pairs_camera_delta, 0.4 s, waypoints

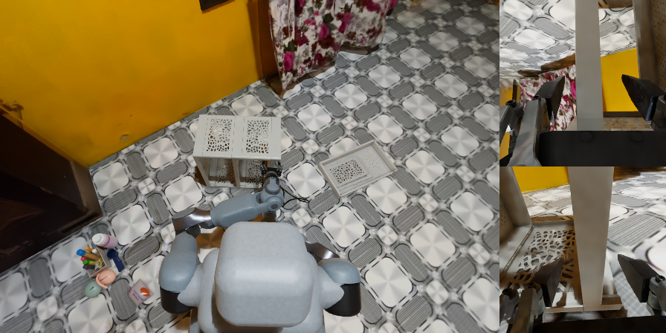R 118 92 1477, 6 -72 69, 100 4 -4, 65. L 107 -26 1227, 7 -53 85, -100 -6 5, 65. Camera 1444, -2 -43 -90

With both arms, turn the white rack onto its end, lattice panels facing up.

R: position x=-3 y=+20 z=-18 rotation rx=-3.1 ry=-0.6 rz=+0.5 grip=+1 | L: position x=-2 y=+21 z=-16 rotation rx=-0.3 ry=+1.9 rz=+4.0 grip=+1
